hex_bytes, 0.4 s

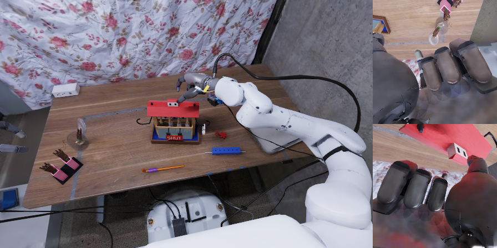R -27 559 522, -50 86 1, -2 0 -100, 48, tips -49 -127 238, -51 -188 243, -20 -140 138, -1 -141 133, 16 -150 128. L -457 454 239, 37 93 -1, -66 27 70, 60, tips -91 128 214, -94 204 219, -43 153 124, -25 150 119, -9 162 112. Camera 878, 0 83 57, 100 0 0

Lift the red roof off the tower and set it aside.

7A77DD8438008008007DB8008008008008008008008008008008008008008008008008008008008008005FA800800800800800800800800800800800800800800800
